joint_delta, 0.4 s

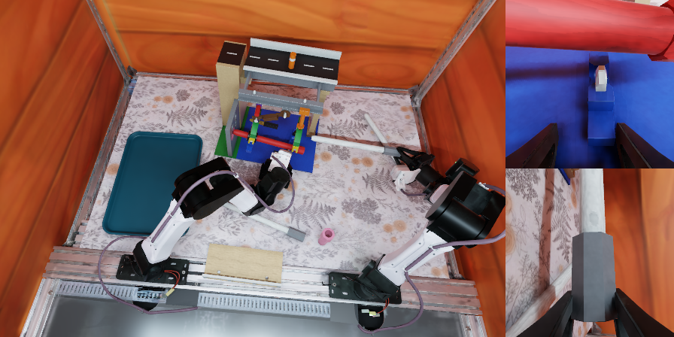R joints -36 109 47 29 -69 -112, 407 -421 101, 80 56 -21, 27 -3 96, 28. L joints -53 130 59 48 -35 -13, 392 -54 17, 90 -26 -34, -28 -96 -1, 43. Camera -135 19 940, 47 2 -88, 8 -100 2

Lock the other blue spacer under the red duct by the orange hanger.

R500500500500500500472 L501504508509505504501
